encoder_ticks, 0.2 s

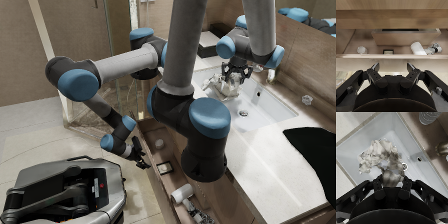R joints -153 -78 130 -151 -86 -27, 346 17 674, 10 12 -99, 81 -58 1, 55. L joints -337 -5 121 -169 -75 -162, -93 78 219, 64 0 -77, -1 -100 0, 85. Camera -293 -744 1270, 29 71 -64, 93 -37 0
307,1165,3527,334,1065,1737,55,-1791,1995,3428,125,1191,203,85

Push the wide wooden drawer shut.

261,1175,3596,263,1072,1692,17,-1760,2018,3453,69,1209,229,85
